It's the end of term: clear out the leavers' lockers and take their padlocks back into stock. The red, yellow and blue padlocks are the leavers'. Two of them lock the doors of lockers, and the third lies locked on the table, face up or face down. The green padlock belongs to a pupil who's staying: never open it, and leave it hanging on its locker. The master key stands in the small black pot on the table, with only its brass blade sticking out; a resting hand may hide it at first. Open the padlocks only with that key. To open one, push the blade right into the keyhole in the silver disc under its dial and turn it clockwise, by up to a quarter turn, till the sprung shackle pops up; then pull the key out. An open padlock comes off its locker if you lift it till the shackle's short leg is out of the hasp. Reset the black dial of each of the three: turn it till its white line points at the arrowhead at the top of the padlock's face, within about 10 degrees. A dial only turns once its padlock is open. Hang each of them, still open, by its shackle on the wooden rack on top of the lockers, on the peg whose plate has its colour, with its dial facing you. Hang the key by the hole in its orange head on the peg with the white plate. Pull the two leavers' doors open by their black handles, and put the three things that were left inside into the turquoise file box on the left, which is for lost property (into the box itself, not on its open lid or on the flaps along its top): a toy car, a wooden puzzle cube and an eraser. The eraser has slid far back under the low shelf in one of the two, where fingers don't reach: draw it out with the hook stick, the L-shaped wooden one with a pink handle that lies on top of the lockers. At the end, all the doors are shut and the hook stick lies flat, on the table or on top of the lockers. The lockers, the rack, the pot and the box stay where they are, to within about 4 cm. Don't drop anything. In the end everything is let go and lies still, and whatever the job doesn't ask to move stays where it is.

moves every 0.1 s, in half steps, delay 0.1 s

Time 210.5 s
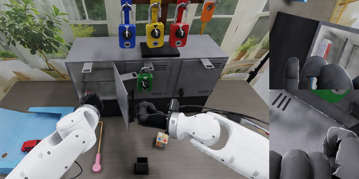C544 R506615350485521597599500515000e605588256 L452633357450586513516494599040e412610249

L491486545504484500500
L489492535504488498500
L489492535505488497500
L488492533504488500500
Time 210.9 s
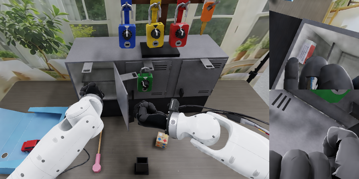C544 R506615350485521597599500515000e605588256 L450631366450586511505490599040e418610257

L490494525503490501500
L490496521502492499500
L493496517502494499500
L492496515502494499500
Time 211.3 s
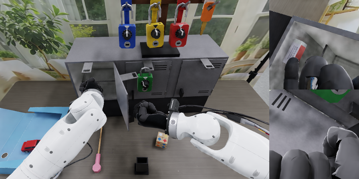C544 R506615350485521597599500515000e605588256 L449630371449586510499488599040e421609260

L494496514502494499500
L492496515502494499500
L492496515502494499500
L493498508
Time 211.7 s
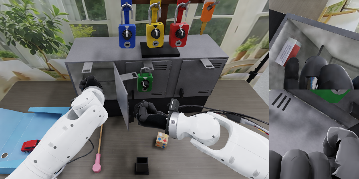C544 R506615350485521597599500515000e605588256 L448629374450586509495487599040e423609262

L496500502
hold
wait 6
L497500521
L494498541500502500500
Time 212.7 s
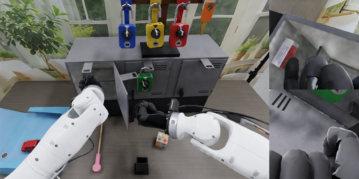C544 R506615350485521597599500515000e605588256 L447629375449586508494487599040e424608264

L495494552
L495496552
L498502530
L498508510
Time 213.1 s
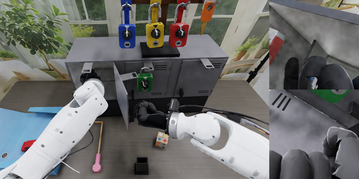C544 R506615350485521597599500515000e605588256 L446629385449586509495486599040e426606270

L501522502
L503534501
L503530496500502500484
L503522496498502501484
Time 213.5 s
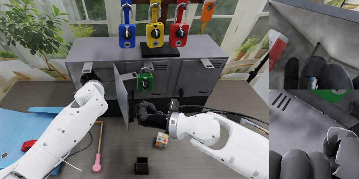C544 R506615350485521597599500515000e605588256 L446632386450586509494486599036e427606270

L502510499499502503482
L502504499501500502489
hold
hold
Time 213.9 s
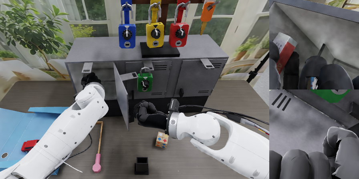C544 R506615350485521597599500515000e605588256 L446634385449586510495486599017e427606269

hold
hold
L502502499500502500486
L500502500500500500486
L500500500500500500486
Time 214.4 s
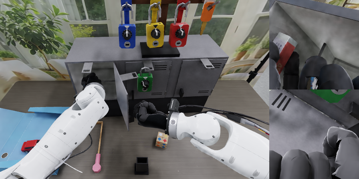C544 R506615350485521597599500515000e605588256 L446634385449586510495486599017e426606269

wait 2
L500484482
L502468463
L505472444
L505484439
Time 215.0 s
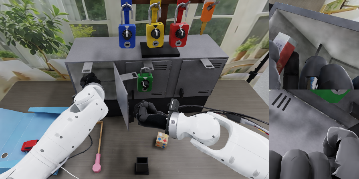C544 R506615350485521597599500515000e605588256 L447631380449585510495486599017e425607266

L504494442
L501496466
L500498473
L501496470
